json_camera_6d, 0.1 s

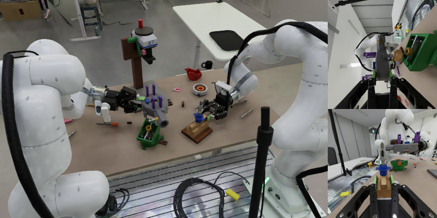R 186 34 1096, -73 45 -52, -69 -48 55, 43. L -90 -27 1033, 98 14 -15, -1 75 66, 41. Camera 834, 0 -75 -66
{"right": {"position": [0.186, 0.034, 1.096], "rotation": [0.000, -0.754, -0.656, -0.687, -0.477, 0.548], "gripper": 0.043}, "left": {"position": [-0.090, -0.027, 1.033], "rotation": [-0.211, 0.641, -0.737, -0.007, 0.754, 0.657], "gripper": 0.041}}

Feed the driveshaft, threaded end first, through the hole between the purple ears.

{"right": {"position": [0.184, 0.034, 1.094], "rotation": [0.004, -0.756, -0.655, -0.685, -0.479, 0.548], "gripper": 0.044}, "left": {"position": [-0.090, -0.027, 1.033], "rotation": [-0.212, 0.642, -0.737, -0.007, 0.753, 0.658], "gripper": 0.001}}
